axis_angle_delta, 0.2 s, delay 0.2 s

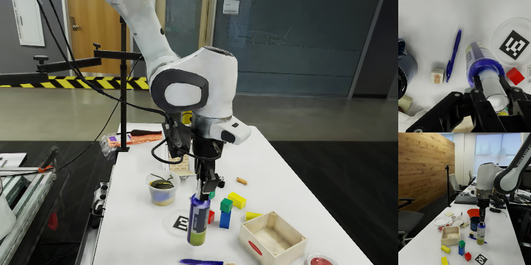R 487 41 192, 0 0 -100, -9 100 0, 25. Camera 354 -507 607, 18 90 -41, 98 -15 9

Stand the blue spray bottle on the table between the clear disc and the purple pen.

position: 0.5 0.3 -2.5; rotation: -0.23 -0.22 -0.95 1.2; gripper: 0.0
